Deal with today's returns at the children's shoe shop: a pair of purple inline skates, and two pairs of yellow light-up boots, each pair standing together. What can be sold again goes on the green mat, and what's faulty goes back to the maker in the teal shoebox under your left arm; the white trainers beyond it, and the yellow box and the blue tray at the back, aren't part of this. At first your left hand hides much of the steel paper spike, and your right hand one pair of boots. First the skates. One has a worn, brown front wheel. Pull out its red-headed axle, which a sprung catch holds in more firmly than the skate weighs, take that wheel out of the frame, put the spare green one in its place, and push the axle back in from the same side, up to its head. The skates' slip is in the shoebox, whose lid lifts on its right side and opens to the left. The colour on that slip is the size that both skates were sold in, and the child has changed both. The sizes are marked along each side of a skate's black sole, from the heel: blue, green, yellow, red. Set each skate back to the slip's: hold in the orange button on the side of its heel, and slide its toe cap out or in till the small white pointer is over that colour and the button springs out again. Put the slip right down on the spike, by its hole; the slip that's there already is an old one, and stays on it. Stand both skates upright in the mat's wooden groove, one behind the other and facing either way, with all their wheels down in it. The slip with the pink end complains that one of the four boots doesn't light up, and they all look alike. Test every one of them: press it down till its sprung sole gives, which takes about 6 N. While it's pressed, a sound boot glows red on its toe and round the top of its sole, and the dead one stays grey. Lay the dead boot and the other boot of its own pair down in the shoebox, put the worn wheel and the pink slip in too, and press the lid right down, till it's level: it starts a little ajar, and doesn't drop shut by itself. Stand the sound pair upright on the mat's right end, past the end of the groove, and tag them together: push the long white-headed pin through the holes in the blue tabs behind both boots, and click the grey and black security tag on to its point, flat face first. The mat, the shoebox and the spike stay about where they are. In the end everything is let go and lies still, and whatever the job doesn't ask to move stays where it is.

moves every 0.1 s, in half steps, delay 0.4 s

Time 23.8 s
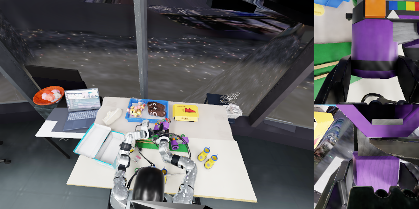C547 R525701387503505600434425506051e555694314 L514713381570551549569434470050e463699323

L500500500500502500517
L500500500500500500515
R502496502 L494504505
R502494502 L494504505
R504494502 L496502502
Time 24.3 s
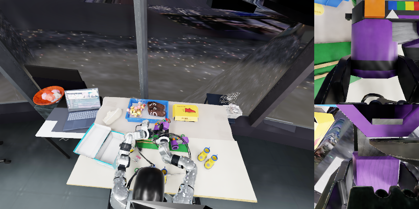C547 R524702387503506600433426506051e555694314 L514713380571551549568434469057e463699323

R506494501 L496502502
R504496502 L496504500
R504496502 L498504500
R504498502 L481490488
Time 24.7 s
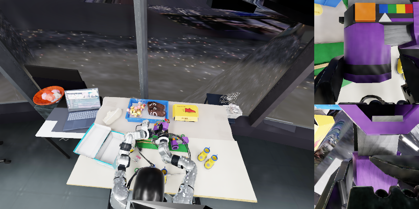C547 R524702387502506600433426506051e555694314 L514713380571551549568434469066e463699323

L465480476
L461464472506506495500
L462456480511510491500
R490508469485476514490 L469452508528518477462
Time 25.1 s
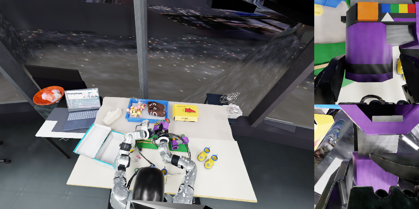C547 R524702387502506600433426506051e555694314 L513713381570551550569434470066e462699323

R481516436469450528490 L479450531542524463462
R465520407456432537490 L479462549554528462475
R438518396454420541490 L483462548558530459494
R432514393457418545490 L480482504560536477500
